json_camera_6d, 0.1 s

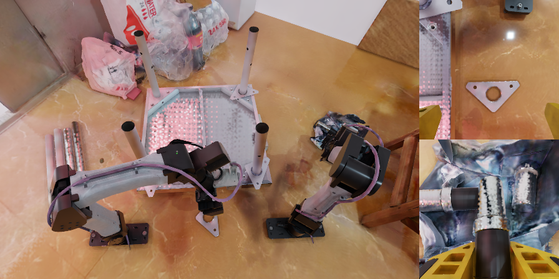R 533 16 991, 47 -19 86, 78 55 -30, 26. L 23 166 720, 42 52 74, 10 79 -61, 93. Camera 900, 0 -51 -86
{"right": {"position": [0.533, 0.016, 0.991], "rotation": [0.416, -0.814, -0.405, 0.779, 0.549, -0.303], "gripper": 0.026}, "left": {"position": [0.023, 0.166, 0.720], "rotation": [0.904, -0.324, -0.277, 0.096, 0.788, -0.609], "gripper": 0.093}}

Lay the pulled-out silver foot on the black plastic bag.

{"right": {"position": [0.541, 0.019, 0.998], "rotation": [0.397, -0.811, -0.430, 0.774, 0.547, -0.319], "gripper": 0.000}, "left": {"position": [0.004, 0.197, 0.746], "rotation": [0.968, -0.054, -0.245, -0.091, 0.833, -0.545], "gripper": 0.094}}
